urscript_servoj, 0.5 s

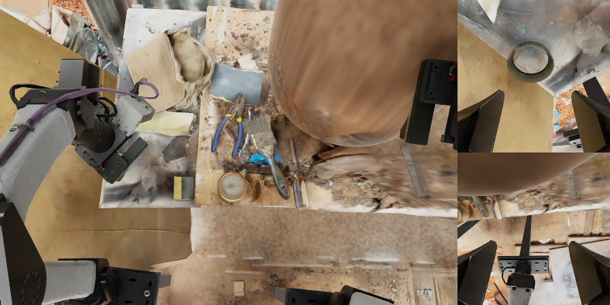R joints -12 85 110 -88 -5 -9, 268 -275 319, 46 0 -89, -2 -100 0, 87. L joints 7 88 54 -51 7 44, 244 265 62, 11 -11 -99, -60 -80 2, 80. Camera 55 1 778, 32 2 -95, 11 -99 1
servoj([-0.2086, 1.4815, 1.9146, -1.5378, -0.0917, -0.1651]) # right
rq_move(0) # right
servoj([0.1212, 1.5429, 0.9494, -0.8841, 0.1155, 0.7612]) # left
rq_move(19) # left

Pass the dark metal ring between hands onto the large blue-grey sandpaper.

servoj([0.1116, 1.6511, 0.8685, -0.6579, 0.1144, 0.7332]) # left
rq_move(20) # left
